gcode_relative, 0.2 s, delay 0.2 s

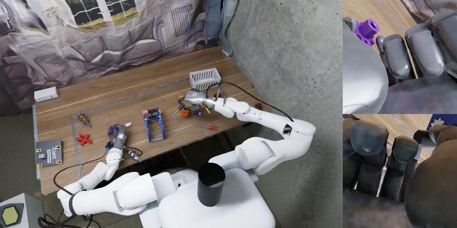R 493 -152 178, 34 28 -90, -86 -30 -42, 15, tips -45 -153 229, -44 -177 229, -8 -128 156, 13 -124 144, 20 -139 139. L 581 271 29, 87 49 -9, 49 -87 2, 35, tips -55 150 226, -53 192 226, -16 144 139, 0 148 130, 17 150 127. Camera -195 170 1238, 52 -19 -83, -34 -94 0

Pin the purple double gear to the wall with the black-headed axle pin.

T1 G91 G1 X0.0 Y0.0 Z0.0 A0.0 B0.0 C0.0 S0.0
T2 G91 G1 X0.4 Y-0.4 Z0.0 A0.0 B0.0 C0.0 S37.5
